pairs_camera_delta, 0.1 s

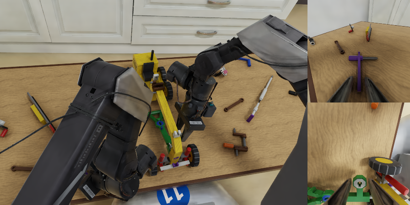R 80 93 740, -27 80 53, 29 59 -75, 34. L -188 190 679, -70 5 72, 56 -60 58, 25. Camera 992, 12 -57 -81

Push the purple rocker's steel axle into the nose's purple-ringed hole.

R: position x=+0 y=+0 z=+0 grip=+1 | L: position x=-1 y=+1 z=+1 rotation rx=-0.1 ry=-0.1 rz=+0.1 grip=-25
